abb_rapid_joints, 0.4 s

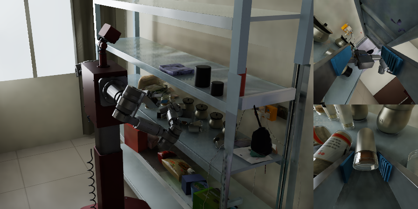R joints 150 -89 12 75 32 -45 -147, 496 29 22, 53 59 -61, 74 -68 -1, 39. L joints -97 -46 149 -97 -13 -41 -67, 410 164 142, 44 -86 25, -65 -12 75, 58. Torso joints 166. Base. Camera -499 -1714 863, 39 85 -34, 91 -42 0
T_ROB_R: MoveAbsJ [149.5,-89.4,12.3,74.7,32.3,-44.5,-146.7], vmax, fine, tool0;
T_ROB_R: g_MoveTo 39.1;
T_ROB_L: MoveAbsJ [-97.3,-46.1,148.6,-97.2,-12.7,-41.3,-67.4], vmax, fine, tool0;
T_ROB_L: g_MoveTo 58.0;
Set_torso [166.0];
Set_base [0.0,0.0,0.0];

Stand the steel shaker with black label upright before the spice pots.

T_ROB_R: MoveAbsJ [150.5,-89.2,12.7,76.1,33.1,-46.6,-146.7], vmax, fine, tool0;
T_ROB_R: g_MoveTo 29.2;
T_ROB_L: g_MoveTo 56.1;
